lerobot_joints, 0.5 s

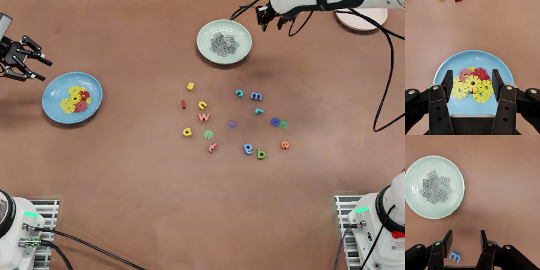R joints 18 19 9 -113 -3 137 19, 571 -241 185, 9 6 -99, 15 -99 -5, 48. L joints 66 20 -52 -135 -35 117 139, 429 456 163, -17 -77 -62, -98 22 0, 53. Camera -214 -5 1083, 42 -1 -91, -2 -100 0
{"right_j1.pos": 17.8, "right_j2.pos": 18.5, "right_j3.pos": 8.8, "right_j4.pos": -112.8, "right_j5.pos": -3.0, "right_j6.pos": 137.2, "right_j7.pos": 19.1, "right_grip.pos": 55, "left_j1.pos": 66.0, "left_j2.pos": 20.2, "left_j3.pos": -51.9, "left_j4.pos": -134.6, "left_j5.pos": -34.8, "left_j6.pos": 116.6, "left_j7.pos": 138.8, "left_grip.pos": 60}

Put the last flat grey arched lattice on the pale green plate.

{"done": true}
